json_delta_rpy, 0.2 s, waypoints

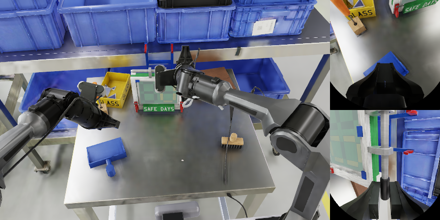R 452 -78 191, 84 -5 -54, 54 -5 84, 14. L 317 179 120, 44 -18 -88, -38 -92 0, 0. Camera -196 19 736, 67 -4 -75, -7 -100 -2

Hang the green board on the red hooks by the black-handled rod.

{"right": {"position": {"x": 15.5, "y": -4.1, "z": -2.9}, "rotation": {"roll": -0.5, "pitch": -0.7, "yaw": -0.5}, "grip": 0.00}, "left": {"position": {"x": 0.0, "y": 0.0, "z": -0.1}}}
